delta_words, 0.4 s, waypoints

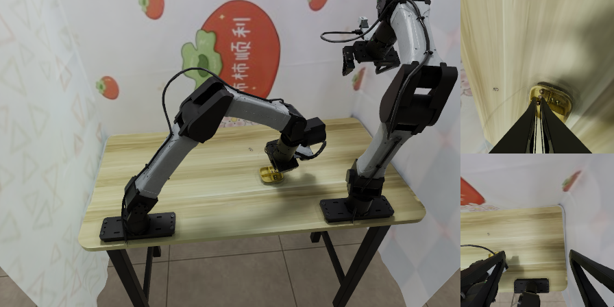R 382 413 838, -4 89 46, 100 1 8, 98. L 146 687 724, -8 92 40, 33 40 -86, 8. Camera 724, 0 66 75, 100 0 0

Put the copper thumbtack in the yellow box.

R right 0 tipaway 0 L left 1 down 4 near 1 tipnear 1 tipleft 1 open 12
